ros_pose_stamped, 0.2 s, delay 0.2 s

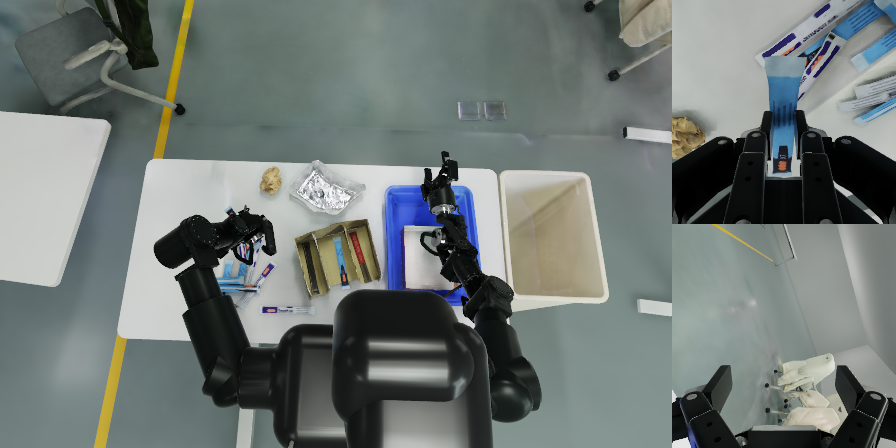R 597 -214 208, 99 6 -14, 16 -35 92, 87. L 373 330 123, 21 21 -96, -69 73 1, 20. Camera 34 57 1351, 30 1 -95, 4 -100 0
right_pose: {position: {x: 0.5973, y: -0.2137, z: 0.2085}, orientation: {x: 0.609, y: 0.448, z: 0.550, w: 0.354}}
right_gripper: {position: 0.0874}
left_pose: {position: {x: 0.3730, y: 0.3305, z: 0.1229}, orientation: {x: -0.365, y: 0.919, z: 0.058, w: 0.135}}
left_gripper: {position: 0.0200}

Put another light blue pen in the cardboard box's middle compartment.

left_pose: {position: {x: 0.3373, y: 0.1973, z: 0.1248}, orientation: {x: -0.249, y: 0.964, z: 0.022, w: 0.091}}
left_gripper: {position: 0.0000}
